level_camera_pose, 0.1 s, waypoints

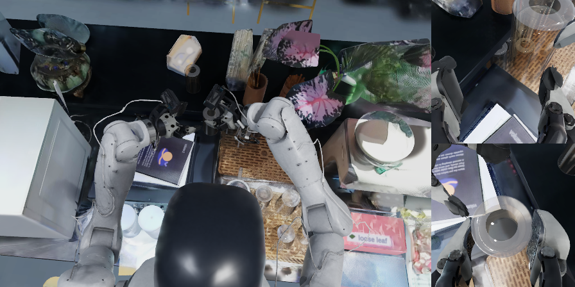R 7 957 550, -72 58 37, 45 0 89, 55. L -57 983 556, 80 32 50, 53 -1 -85, 77. Camera 1276, 2 90 43, 100 -2 0
R502739388428558537545500589055 L486746389580532550553499415077

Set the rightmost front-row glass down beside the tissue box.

R502739388428558537546500589014 L492748385581531549552498415078
